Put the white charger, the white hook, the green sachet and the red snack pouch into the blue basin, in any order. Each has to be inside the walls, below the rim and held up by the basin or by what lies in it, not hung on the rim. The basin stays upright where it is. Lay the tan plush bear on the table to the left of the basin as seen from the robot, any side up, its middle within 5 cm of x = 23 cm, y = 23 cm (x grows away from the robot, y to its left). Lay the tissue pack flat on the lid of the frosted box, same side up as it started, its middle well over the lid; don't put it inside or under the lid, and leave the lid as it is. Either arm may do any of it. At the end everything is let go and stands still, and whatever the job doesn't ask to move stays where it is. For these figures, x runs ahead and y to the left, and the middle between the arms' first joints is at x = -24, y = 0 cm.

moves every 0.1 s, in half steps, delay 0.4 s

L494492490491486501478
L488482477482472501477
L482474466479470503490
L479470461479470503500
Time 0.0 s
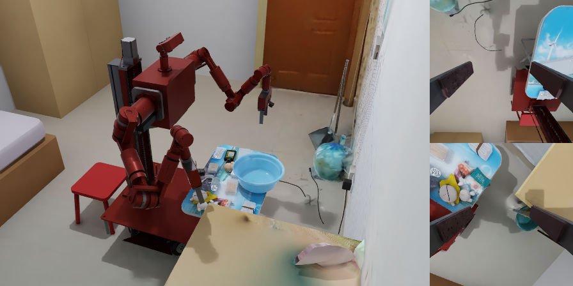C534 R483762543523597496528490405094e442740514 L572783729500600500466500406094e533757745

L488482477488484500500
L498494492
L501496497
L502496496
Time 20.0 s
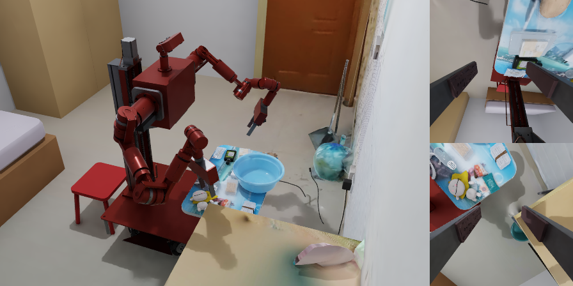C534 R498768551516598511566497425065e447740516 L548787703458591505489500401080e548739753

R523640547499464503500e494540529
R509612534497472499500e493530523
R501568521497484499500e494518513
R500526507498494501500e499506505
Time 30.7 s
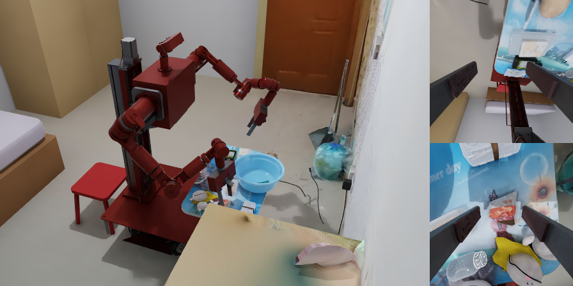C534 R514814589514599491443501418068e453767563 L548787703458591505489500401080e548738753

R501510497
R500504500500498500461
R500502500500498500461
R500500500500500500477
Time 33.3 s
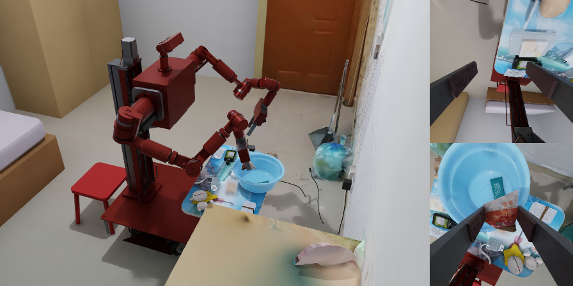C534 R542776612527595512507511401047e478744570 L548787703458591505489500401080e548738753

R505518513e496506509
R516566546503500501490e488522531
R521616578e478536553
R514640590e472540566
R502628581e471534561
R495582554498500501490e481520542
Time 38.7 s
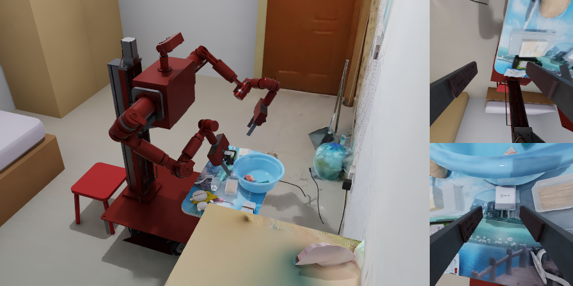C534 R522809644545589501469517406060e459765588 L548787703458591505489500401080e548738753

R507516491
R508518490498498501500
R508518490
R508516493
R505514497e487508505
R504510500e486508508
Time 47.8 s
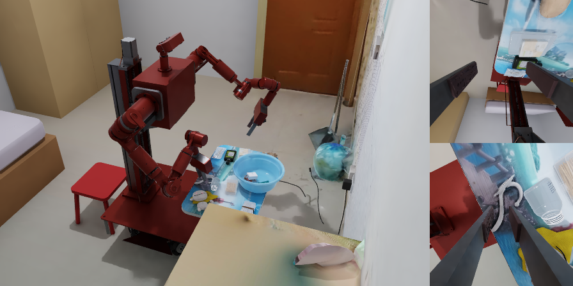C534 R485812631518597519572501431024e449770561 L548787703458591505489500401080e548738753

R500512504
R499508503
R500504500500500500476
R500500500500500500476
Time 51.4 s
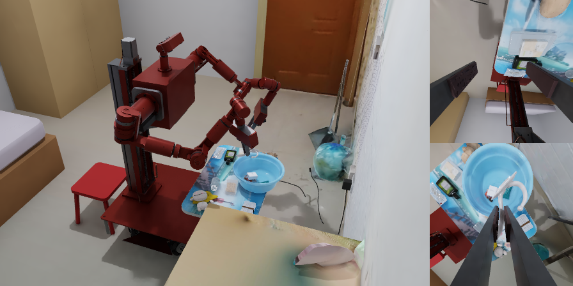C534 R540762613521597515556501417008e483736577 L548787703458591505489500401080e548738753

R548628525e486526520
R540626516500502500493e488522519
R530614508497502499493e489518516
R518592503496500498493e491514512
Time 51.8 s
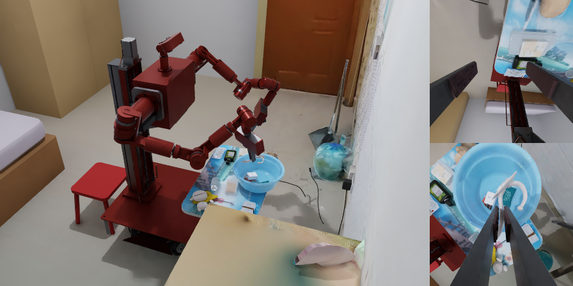C534 R551783619521596518557503418008e481739580 L548787703458591505489500401080e548738753

R507556500e492510507
R502520499e498502504
R500504500
hold
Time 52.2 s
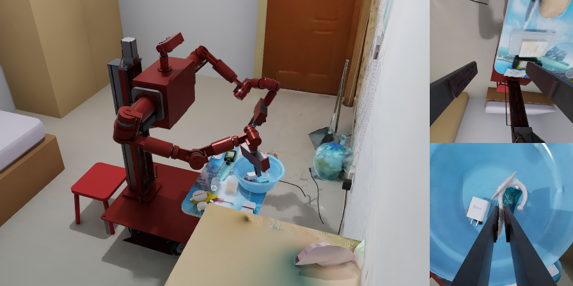C534 R556806620521596515556501417008e479743583 L548787703458591505489500401080e548738753

hold
hold
R499510498
R500518500498502501493
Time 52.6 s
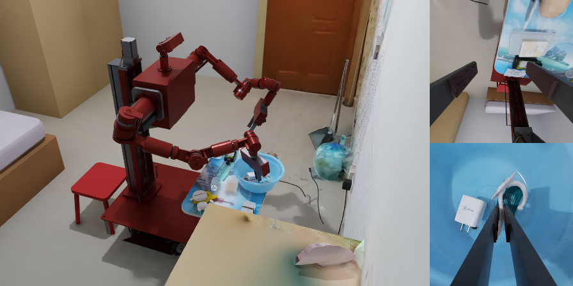C534 R556807620521596515556501417008e478744583 L548787703458591505489500401080e548738753

R500518500
R500514500
R500512500
R500508500
R500504500500500500514
R500500500500500500514
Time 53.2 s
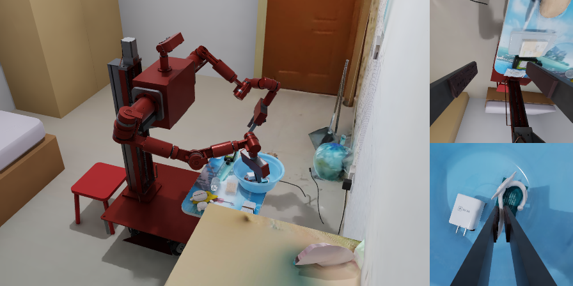C534 R556810620521597515555501417008e478744584 L548787703458591505489500401080e548738753

R500500500500500500506
hold
hold
hold
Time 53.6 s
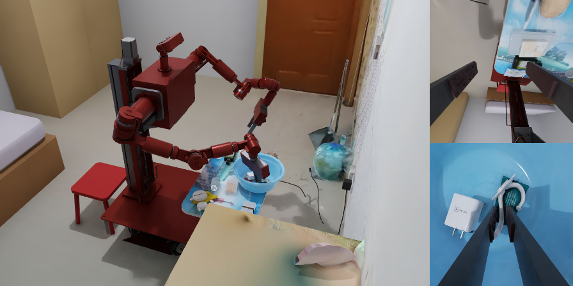C534 R556811620521597515555501417021e478744584 L548787703458591505489500401080e548738753

R496490498
R492480495
R484464489
R476452479
R466434471
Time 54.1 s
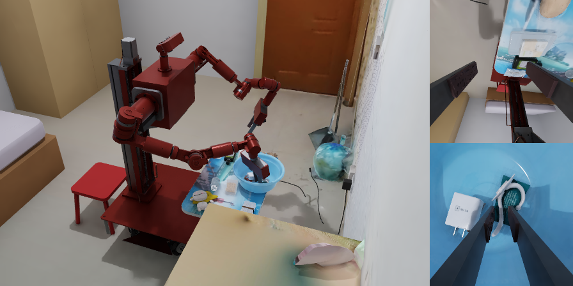C534 R556810620521597515556500417021e477745583 L548787703458591505489500401080e548738753

R461422465
R460416464
R459418462
R464434468
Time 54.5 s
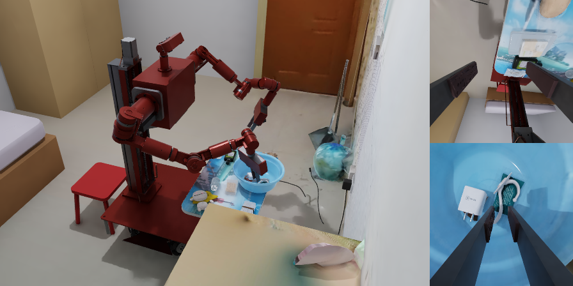C534 R551800616521597514556499417021e477746579 L548787703458591505489500401080e548738753

R472448473
R487474487
R498496497e498504508
Re497504511
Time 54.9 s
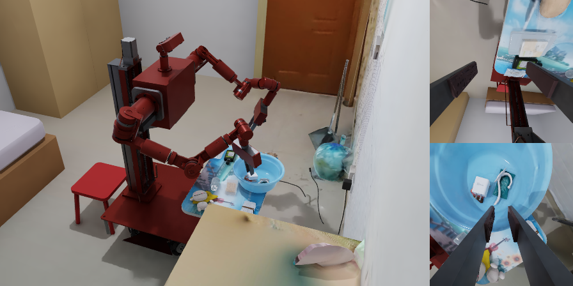C534 R541783608521597514556500417021e476746573 L548787703458591505489500401080e548738753

hold
hold
hold
hold
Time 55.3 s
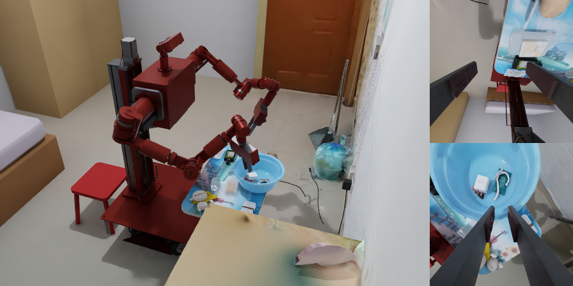C534 R540780607521597514556500417021e477746571 L548787703458591505489500401080e548738753

hold
hold
hold
hold
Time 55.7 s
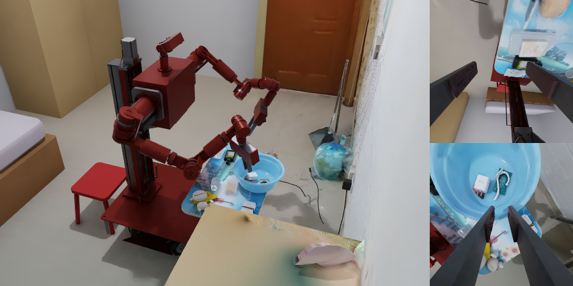C534 R540780607521597514556500417021e477746572 L548787703458591505489500401080e548738753

hold
hold
hold
hold
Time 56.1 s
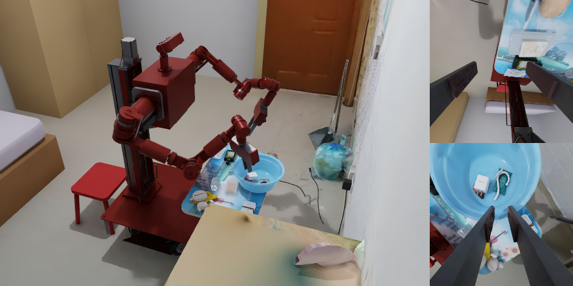C534 R540780607521597514556500417021e477746572 L548787703458591505489500401080e548738753

hold
hold
hold
hold
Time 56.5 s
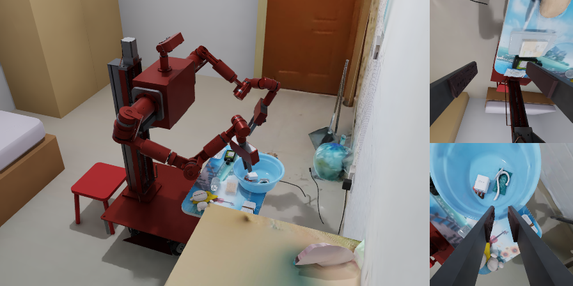C534 R540780607521597514556500417021e477746572 L548787703458591505489500401080e548738753

done
